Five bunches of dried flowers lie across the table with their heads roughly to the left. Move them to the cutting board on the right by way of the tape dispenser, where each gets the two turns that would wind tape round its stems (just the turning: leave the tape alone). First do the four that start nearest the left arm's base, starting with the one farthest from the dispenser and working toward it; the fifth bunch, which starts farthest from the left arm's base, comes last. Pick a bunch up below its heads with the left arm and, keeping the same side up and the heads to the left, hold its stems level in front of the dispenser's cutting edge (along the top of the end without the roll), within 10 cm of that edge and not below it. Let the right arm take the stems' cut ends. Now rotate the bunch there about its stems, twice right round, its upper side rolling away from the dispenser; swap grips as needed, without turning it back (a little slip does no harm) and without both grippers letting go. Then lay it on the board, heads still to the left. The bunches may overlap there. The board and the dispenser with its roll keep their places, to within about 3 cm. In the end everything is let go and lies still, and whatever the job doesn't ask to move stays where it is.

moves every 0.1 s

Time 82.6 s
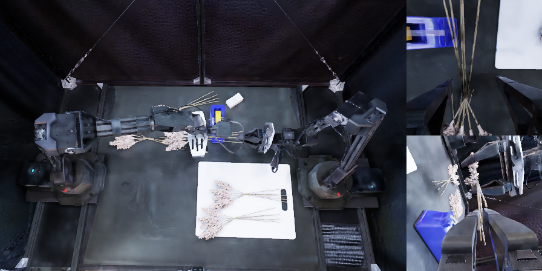C570 R529708321400495499504401512004 L499713319523597503503502400054

R501503495536501499496 L505496501497500498495
R501503495516500499496 L505496499499501498460
R501503495503500499496 L505497500499501498460
R501504495 L505496500499501498463
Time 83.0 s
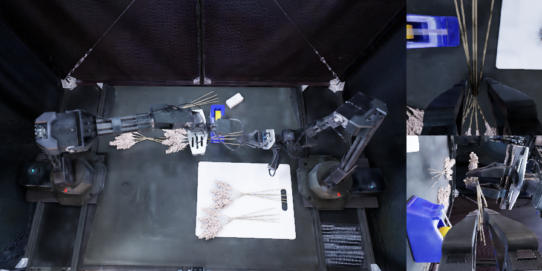C570 R529708320400495498505401488004 L499713320523597501504501400017

R502504498497501498496 L504497497499501499482
R502504499498501498496 L505496496500501498486
R502504499498501498496 L504497497500501499486
R501504500 L503497498500501499486
